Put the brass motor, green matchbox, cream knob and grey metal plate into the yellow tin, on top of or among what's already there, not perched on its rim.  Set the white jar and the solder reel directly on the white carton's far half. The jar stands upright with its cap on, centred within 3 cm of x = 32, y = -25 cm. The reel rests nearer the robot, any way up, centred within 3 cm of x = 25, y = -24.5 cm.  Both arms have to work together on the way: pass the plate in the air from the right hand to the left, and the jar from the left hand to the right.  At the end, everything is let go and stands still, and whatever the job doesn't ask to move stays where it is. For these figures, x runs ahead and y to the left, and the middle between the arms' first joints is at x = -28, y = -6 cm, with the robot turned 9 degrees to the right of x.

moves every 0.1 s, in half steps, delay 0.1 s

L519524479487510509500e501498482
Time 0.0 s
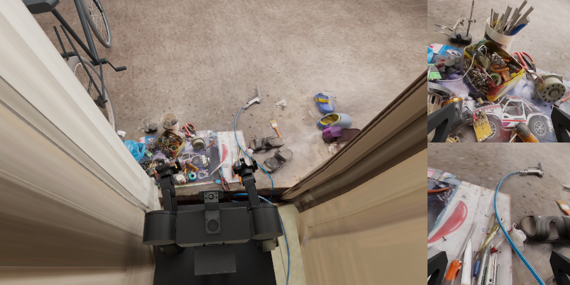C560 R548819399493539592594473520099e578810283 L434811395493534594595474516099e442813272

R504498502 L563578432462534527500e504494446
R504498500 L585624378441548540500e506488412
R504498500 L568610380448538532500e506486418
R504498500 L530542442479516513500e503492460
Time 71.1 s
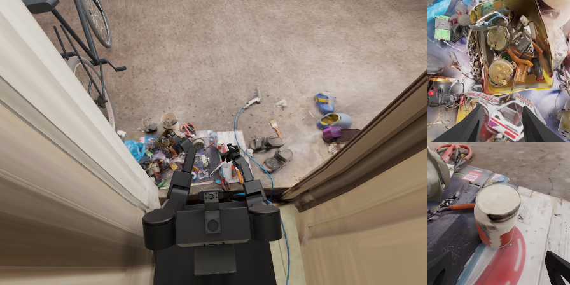C560 R520847433452545575584500554089e569803328 L440822423458582540572503570041e445796335

L509490493506502500500
L506490498
L504494500e490500499
L504494502e490498501
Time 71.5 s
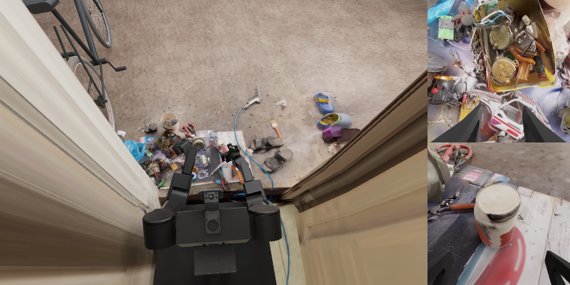C560 R520847433452545575584500554089e569803328 L441822422458581541572502570041e445797333

L502492504
L502492504
L504492504
L502492504
L504492504
L504492504
L504492504
L502492504
L504492504
L502492502
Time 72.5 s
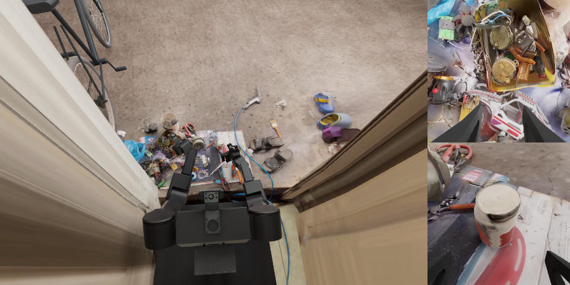C560 R520847433452545575584500554089e569803328 L441822422458581541572502569041e444797333

L502494502
L502494504
L500496502
L502496502
L500496502
L500496502
L502496502
L502496502
L500496502
L500496502
L500496502
L502496502
L500490506502502502500e498498502
L497478516507506509500e496496506
L496456530513510519500e491492511
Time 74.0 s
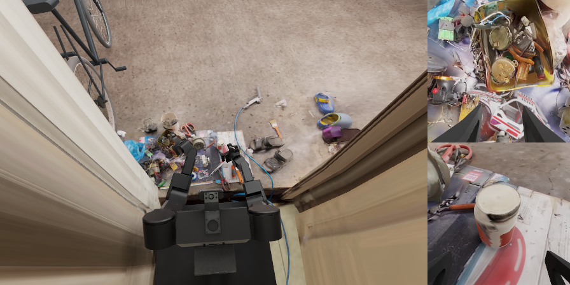C560 R520847433452545575584500554089e569803328 L441821423457579543573502568041e443797334

L495430542520514531500e489486517
L500400558527520542500e484480525
L510378565533526548500e482476529
L521358568538530557500e480472533
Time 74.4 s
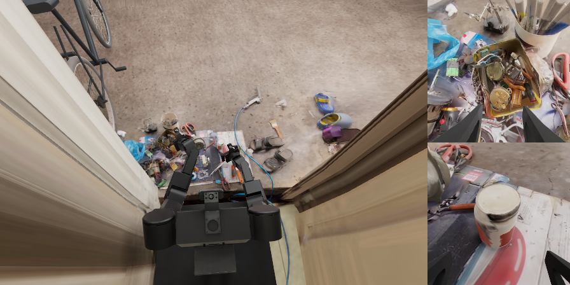C560 R520847433452545575584500554089e569803328 L440805432444556561579514559041e441794337

L540342565544534563500e478468535
L566330559547538567500e477462539
L593322545549542574500e477460539
L624324529551546580500e477456541
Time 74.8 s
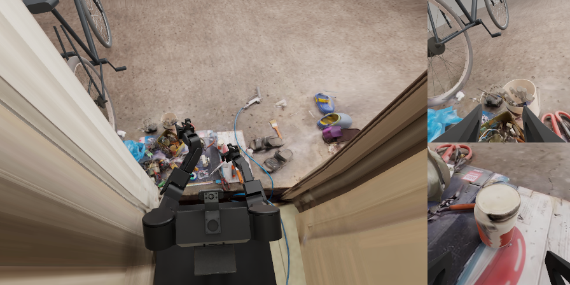C560 R520847433452545575584500554089e569803328 L452772444449503586580539546041e436788343

L652340505552550584500e475452540
L678364480554554588500e473450540
L696400455552558590500e473448538
L705442432548560594500e473446536
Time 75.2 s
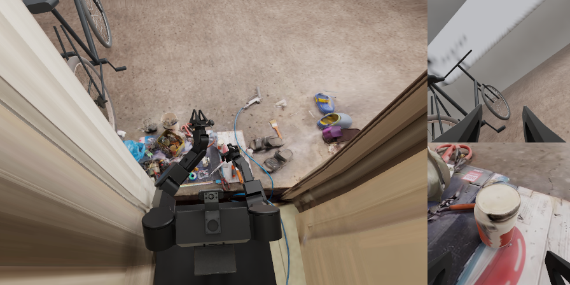C560 R520847433452545575584500554089e569803328 L488745441502450587560570539041e432779350

L699490408545562597500e474444534
L684542390543562599500e474442530
L655594382539562601500e474442528
L619640378533562605500e476442526
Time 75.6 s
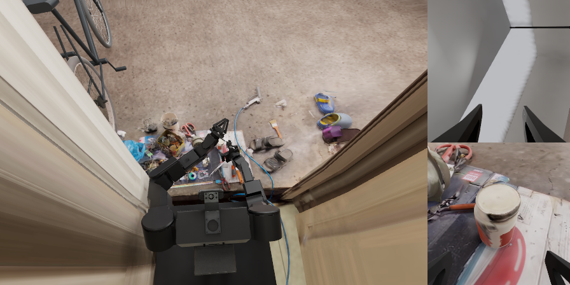C560 R520847433452545575584500554089e569803328 L528753419575457551519587545041e427768356

L568672382527558604500e474442522
L516696391523554604500e475442520
L467706403519550604500e477442518
L417704418515546603500e477444516
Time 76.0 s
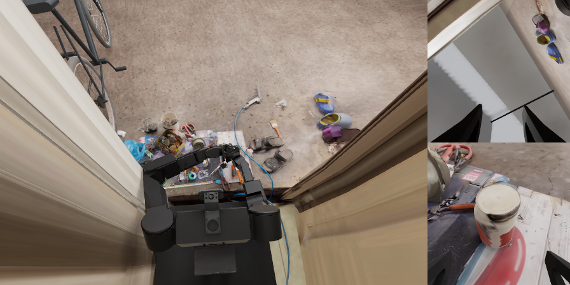C560 R520847433452545575584500554089e569803328 L537795394597523509477576561041e424759360

L360686444513540601500e467438512
L500500500500500500500
L500500500500500500500
L510464535509492491500
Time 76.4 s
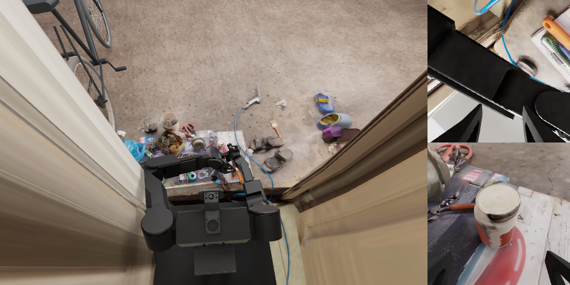C560 R520847433452545575584500554089e569803328 L532816380585553491467565568041e426756362

L512464529503492490500
L499496510
L500498506
L500498506e497516492
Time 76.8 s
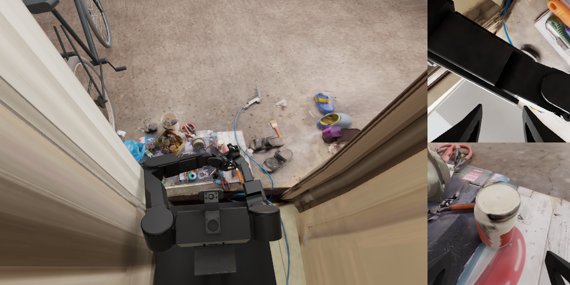C560 R520847433452545575584500554089e569803328 L534811383588548495468566568041e425756362

L508492507498498494500
L515482509497494486500e506504500
L521478512495490484500e510500503
L525474512495492482500
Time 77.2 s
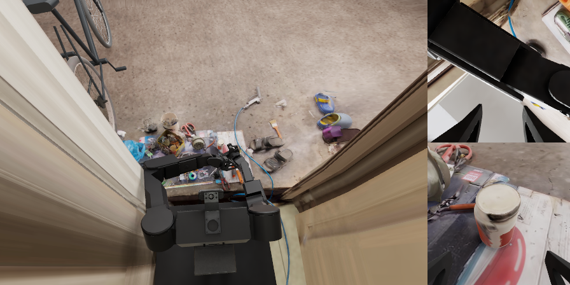C560 R520847433452545575584500554089e569803328 L535809384591542497470569566041e425759361

L535458514492488473500
L543454515490484469500
L547450511490486465500
L545448511488486465500
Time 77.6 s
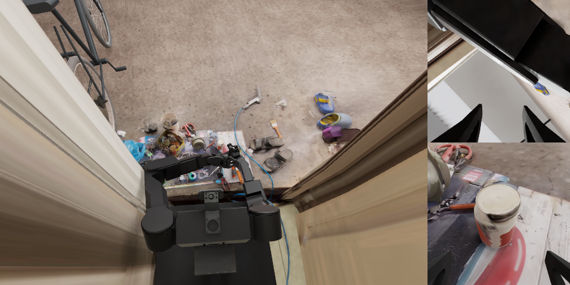C560 R520847433452545575584500554089e569803328 L540800387597523504479578560041e426762359

L537450521488484467500
L531450522488484467500
L526452526488482467500
L524452524486482467500
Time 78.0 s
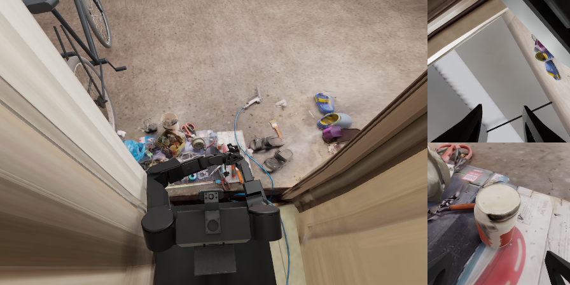C560 R520847433452545575584500554089e569803328 L543791392599501516491585552041e428768357

L516456527486482467500
L512456529486480467500
L508460535484480467500
L504460532486480467500
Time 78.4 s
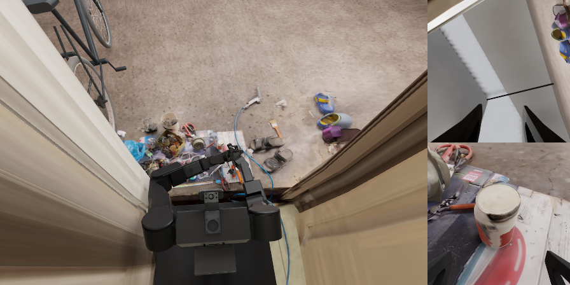C560 R520847433452545575584500554089e569803328 L543783398594481530504590543041e430774353

L500466536484478469520
L494470534484480469520
L490474533484480469512
L488480535484478471500
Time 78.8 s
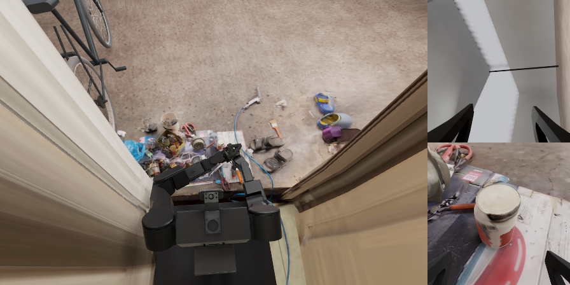C560 R520847433452545575584500554089e569803328 L539777405582467547517592535060e433780350

L486484533484478473500
L482486533482480473500
L478490533484480471500
L476492534484478471500
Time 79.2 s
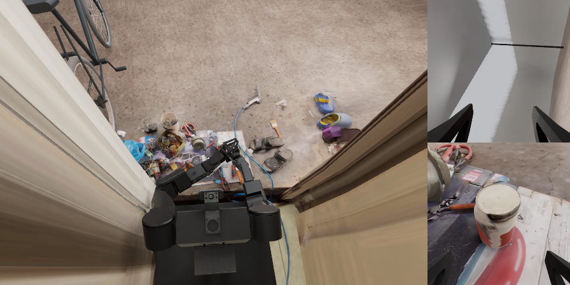C560 R520847433452545575584500554089e569803328 L533774412566458562530591530060e435785346

L474502534480476473500
L472504530480478473500
L468508528482478473500
L466512528482478475500
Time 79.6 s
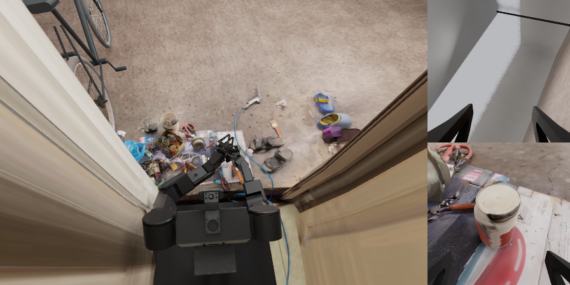C560 R520847433452545575584500554089e569803328 L525776418547456577541588525060e438789342

L464520528480476475500
L462522525480476475500
L462530521478476472500
L463530517478476474500
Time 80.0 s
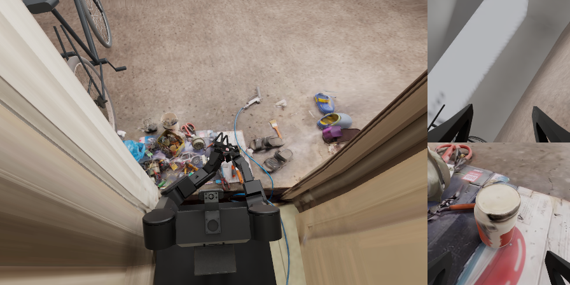C560 R520847433452545575584500554089e569803328 L514780423525461589552583521060e441793338

L461538515478476474500
L461538513480478475500
L461548511478476474500
L459550507476476474500
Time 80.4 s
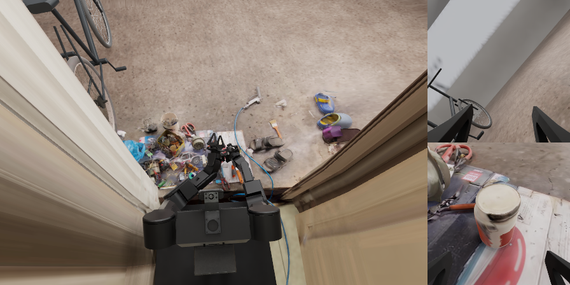C560 R520847433452545575584500554089e569803328 L504788426503472596561576520060e444797333

L464552501476478476500
L470544498481480481500
L480536499485484483500e516502497
L490532497487488485500e514500503
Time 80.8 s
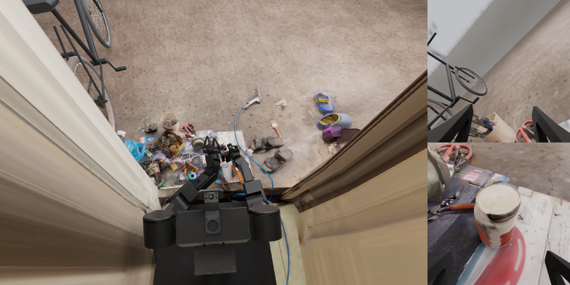C560 R520847433452545575584500554089e569803328 L494797426485487598569569520060e446800330

L498524496491492491500
L496520498491492491500
L500518498493494491500
L502518496493496491500
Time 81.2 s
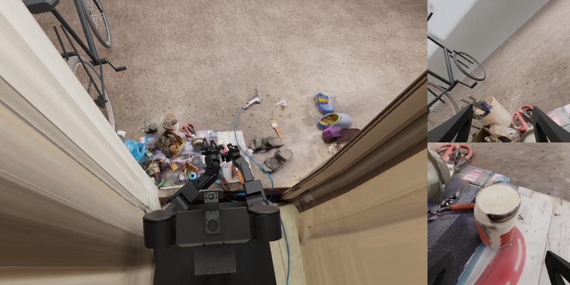C560 R520847433452545575584500554089e569803328 L492800425480491598571568521060e446800329

L504518496493496491500
L502516496493494491500e508496507
L504514498492494493500e507494511
L512506501
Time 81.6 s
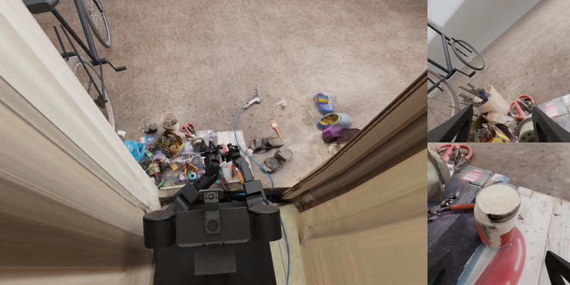C560 R520847433452545575584500554089e569803328 L490805424475498597573565520060e447800329

L504498504498498498500
L504496504
L506496506
L508494507
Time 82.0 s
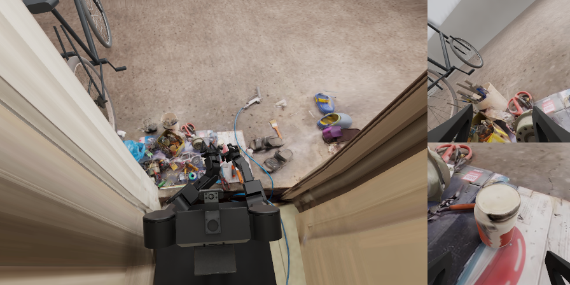C560 R520847433452545575584500554089e569803328 L490805424474499597573566520060e447800329

L506496504
L508494505
L508494505
L506494506
L506494506
L508494505
L508494505
L508494507
L506494506
L508494505
L508494505
L508494505
L508494507
L508494507
L508494505
L508494505
L508494505
L508494505
L508496503
L508494505
L510496503
L508496503
L510496503
L510496503
L496500502498496494500e504502498
L456510495493482481500e503508488
L403528485484462465500e498518472
L358552462475444450500e493526451
L332572432472432440500e490534437
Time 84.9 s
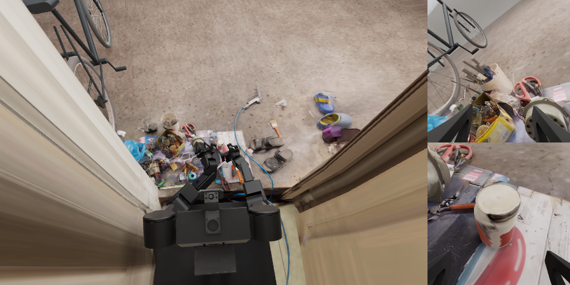C560 R520847433452545575584500554089e569803328 L472811422453517586578553533060e446802325

L322586407473424432500e487534429
L328594382473420428500e487532423
L343594363475420430500e486530419
L366588354480424434500e486526419
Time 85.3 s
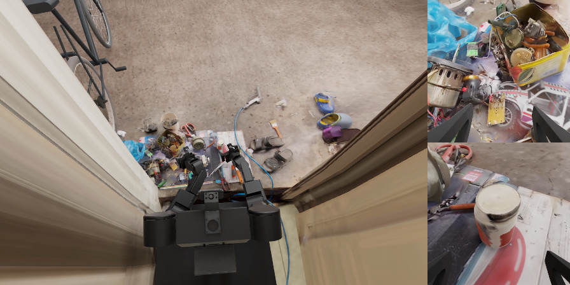C560 R520847433452545575584500554089e569803328 L440831399435563544569524568060e445808312

L389574362486430441500e485522423
L416554380491442453500e489516433
L440534408496456466500e492510447
L464518441499472480500e492506465
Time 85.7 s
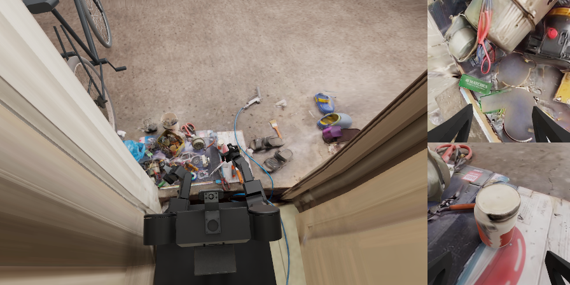C560 R520847433452545575584500554089e569803328 L425843377450585515545511589060e444811301

L478504474500488494500e493502483
L486498493
L490498495
L490498495
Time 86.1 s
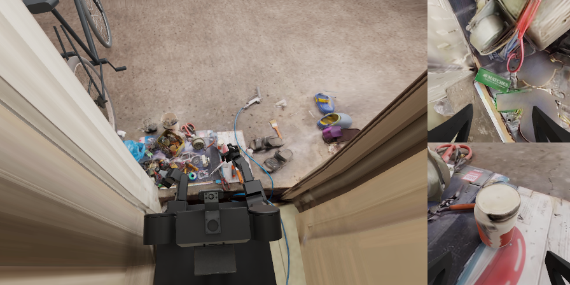C560 R520847433452545575584500554089e569803328 L423845373454588511538509592060e443812298

L490498495
L490498495
L490498495
L490498495
L492500495
L496502496
hold
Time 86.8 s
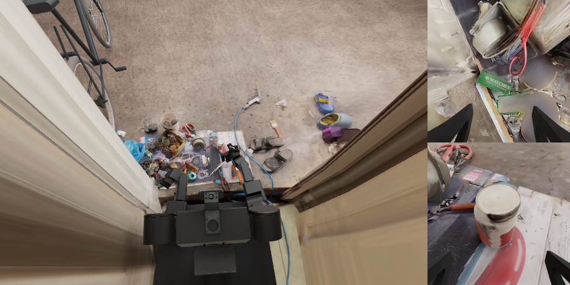C560 R520847433452545575584500554089e569803328 L422844372454588511537508592060e443812297

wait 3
L496508496
L494514494500502498500
L489524487498504500500
L485528485498506502500e496504478
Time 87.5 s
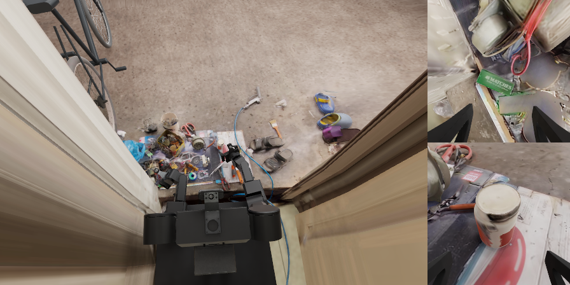C560 R520847433452545575584500554089e569803328 L421847371455589511539508592060e442812296

L493520489e499502484
L497518490498502498500
L496520496
L490518493
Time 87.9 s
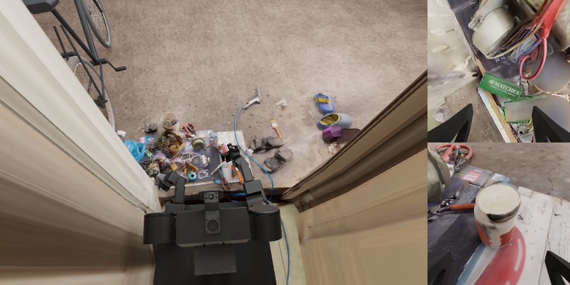C560 R520847433452545575584500554089e569803328 L419851370455589513541507591060e441813293

L490518495
L492516499
L492520497
L494516498
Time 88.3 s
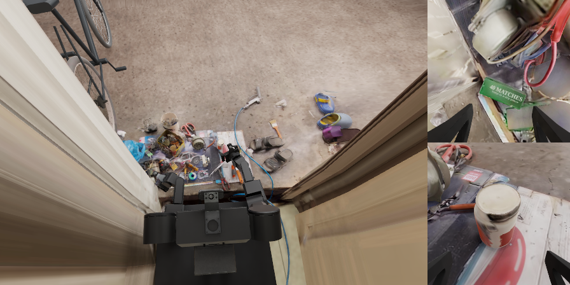C560 R520847433452545575584500554089e569803328 L418853370455588514541507591060e440813293

L494514500e482498505
L494514502e480496505
L492506503498504506500
L504504504
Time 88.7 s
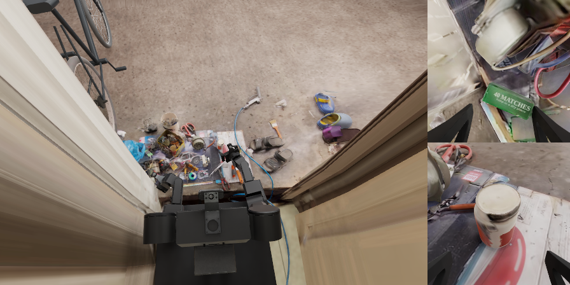C560 R520847433452545575584500554089e569803328 L416855369455588512541508591060e438812293

L508504505
L506502504
L508504505
L506502504
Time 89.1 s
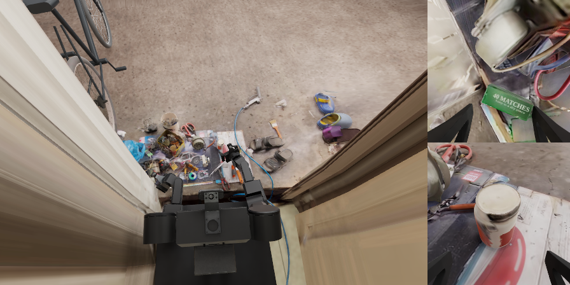C560 R520847433452545575584500554089e569803328 L416855369455588513541508591060e438812293

L508504503
L506504504
L508502505
L508502505
L506502504
L506502504
L506502504
L506502504
L506502504
L506502502
L504502502
L504500504
L502500504
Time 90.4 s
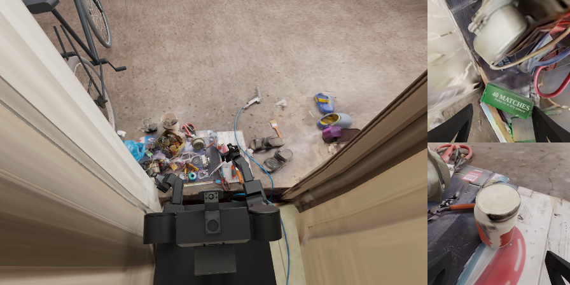C560 R520847433452545575584500554089e569803328 L416856369455588512541509591060e438812293

L504500504
L504498504
L504498504
L504498504
L504498504
L504498504
L501500508496500494500
L499502512495500490500
L485500513
L475500508
L484502501
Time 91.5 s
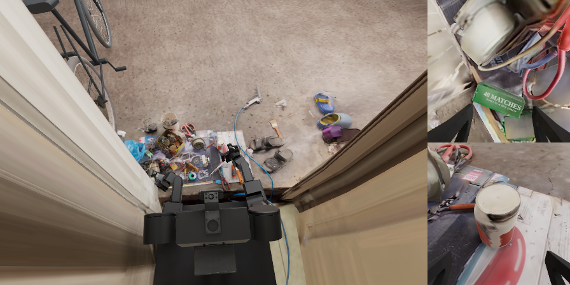C560 R520847433452545575584500554089e569803328 L417856371459590511543509590060e437812295

L488500499
L490498501
L490498501
L490498501
L490498501
L490498501
L492498499
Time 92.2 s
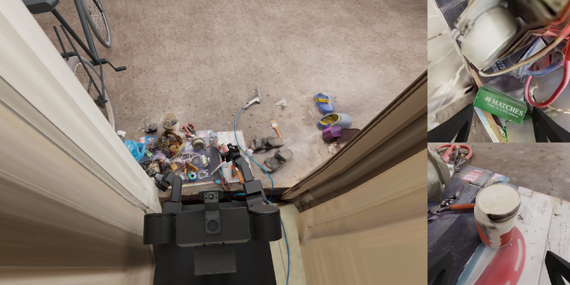C560 R520847433452545575584500554089e569803328 L416856371459590510542509590060e436812295

L496500500
hold
hold
L498500500500500498469
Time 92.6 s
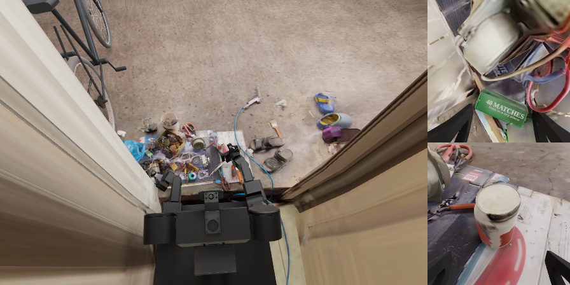C560 R520847433452545575584500554089e569803328 L415856371458590510542509590060e436812295

L500500500500500498469
L498500500500498500479
L500498500500498500479
L500500500500500500479
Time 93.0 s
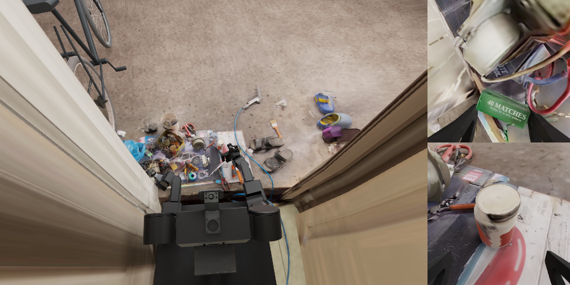C560 R520847433452545575584500554089e569803328 L415856371459591510542509590050e436812295

hold
hold
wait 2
R500500496498498496460 L506490500
R501500492494494494460 L512482501
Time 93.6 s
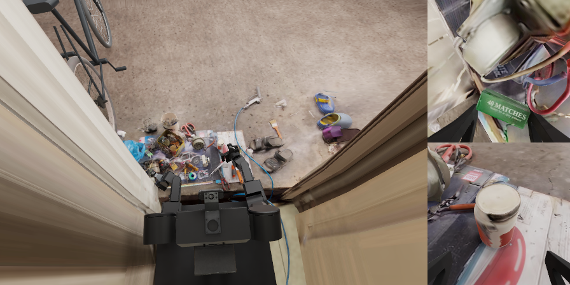C560 R521847433452546575584500554076e570803328 L416856370460591509542510590050e436812296

R499492486493486485468 L523460510504502502490
R507490482491482479488 L535442518508504503490
R507484482492482477500 L542434537512508503490
R505486484493482479500 L543434549514510503490
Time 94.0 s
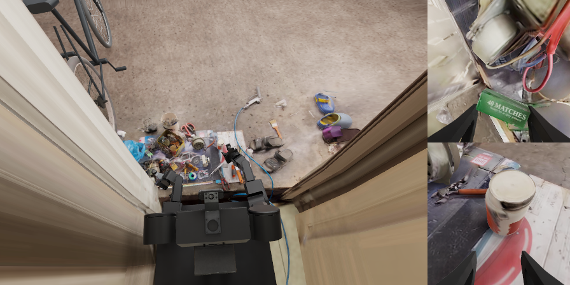C560 R521848428451559565578496563042e572802328 L418849371457590510542510590050e437811297

R499484488497484484500 L541440551512510501490e536500527
R503486490495486484500 L544448555512510499490e546500531
R503482492495484484500 L552458558510508495490
R502478496495484484500 L542454565510510499490
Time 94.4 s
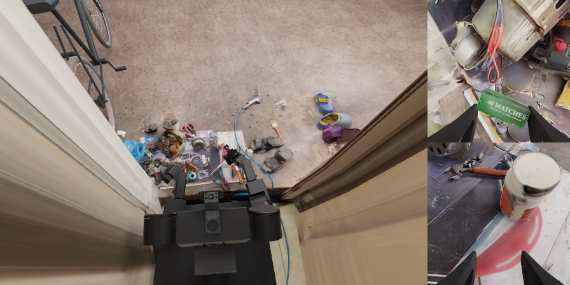C560 R520849423451569554569492572042e575801328 L424839381456588518548506588050e440811302

R504476504501492488500 L527468544508508501490
R502476504501492490500 L533480546504508500490
R501484492495486486500 L536486557502510500490e533490540
R503484492493484483500 L541476577506514500490e534484557
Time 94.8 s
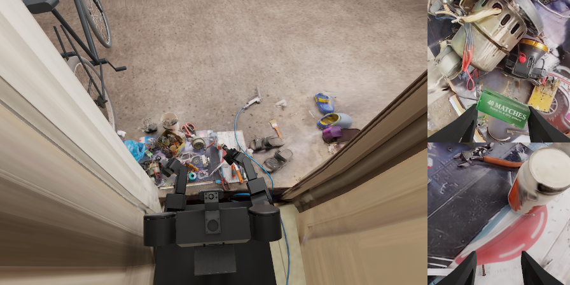C560 R521849420455576547562490578042e576799330 L425833391454585524553504585050e441809310

R504478504499490490500 L536482553506508494490
R502476504501490492500 L525492546502506498490
R500482494495488486500 L524494556500508500490
R503484492495486484500 L531484576502512500490
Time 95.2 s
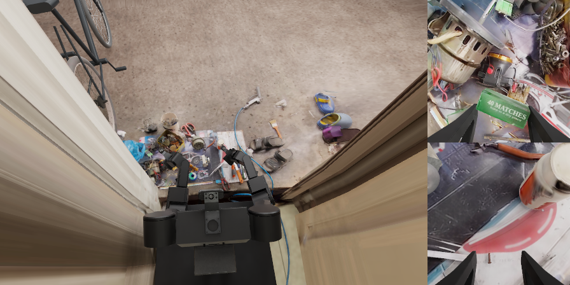C560 R522848418459583538555489583042e577798332 L427830402455584529556502583050e443806318

R498480502499490492500 L532484556504508498490
R502480502499490490500 L531498548502508498490
R504484494495488486500 L530508558500510498490e501472546
R500482494495486486500 L529500574500512500490e498462562
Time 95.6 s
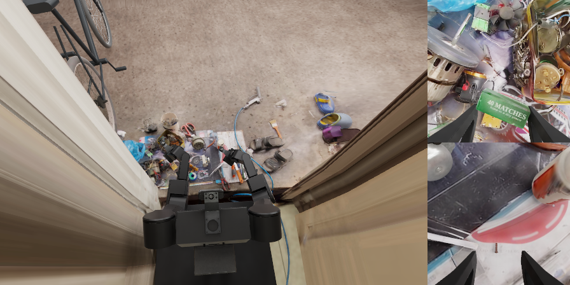C560 R522848415464588531547489588042e577797334 L429829414457584534560498580050e444801327

R500482502499490492500 L518486555502510504490
R500482502499490490500 L511498549500508502490
R504486494495486486500 L512512557500510502490
R501484492493484485500 L515508571500510502490
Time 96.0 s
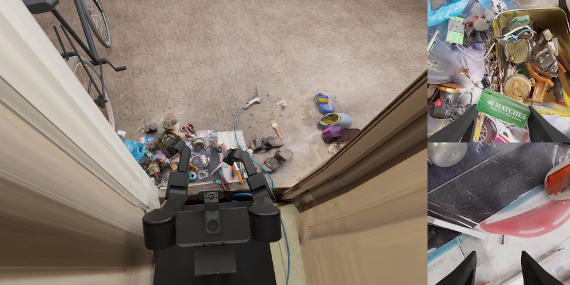C560 R521847412469592523538489592042e577795337 L430827427456581539566499575050e443795336

R502484502497492490500 L519498549
R500490498495490488500 L529514544498508498490e507462543
R499498486489482481500 L528532554498512498490e507456547
R492496493493486487500 L513524545496512506490
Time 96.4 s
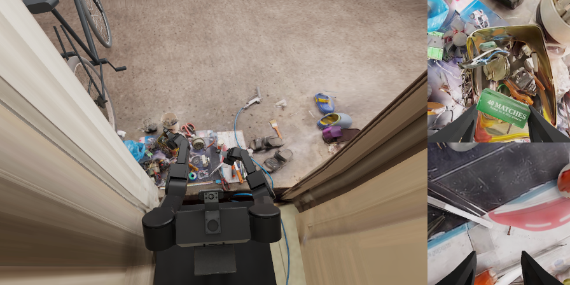C560 R523846409478596516527491596042e576793340 L430829438458580543570498572050e443787345

R494504496491486485500 L510528535498508500490
R493514485485480479500 L514552527498512500490
R485518485484478477500 L515562509492508497490
R479516488485480479500 L518550501490504497490
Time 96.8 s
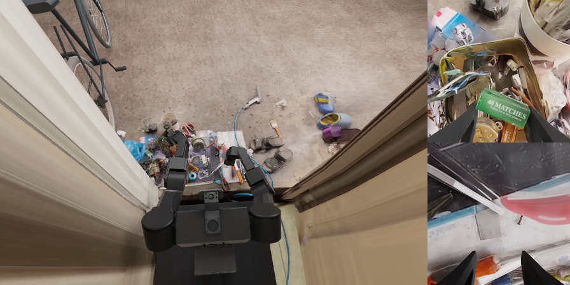C560 R525848407492600506514495599042e574790344 L427834445458579546573499568050e443780351

R482512493489484485500 L520530501492502497490
R486510495491490489500 L526522498492502493490
R492504499494496496500 L529522492494502496514
R488498501 L529520492496504496509
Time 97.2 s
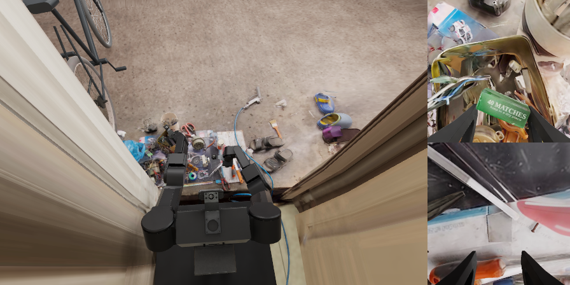C560 R525851405500600499507501600042e571788348 L426835447458579545573500569051e442776355

R488496503 L531520490494504496507
R486496503 L526512494
R488496503 L526510496
R488496503 L526510498
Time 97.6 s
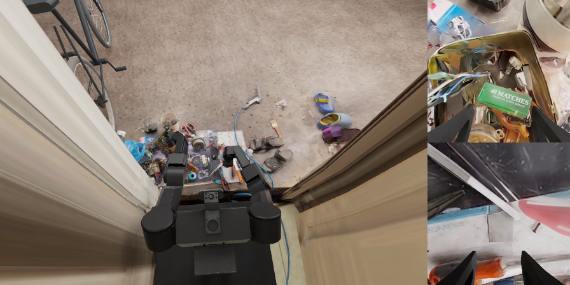C560 R525851405500600499507501600042e570788349 L427837446459580544573500568059e442776354

R488496503 L529490492
R488496503 L533476488
R488496503 L530460500508504503500
R488496503 L526468506506504500500
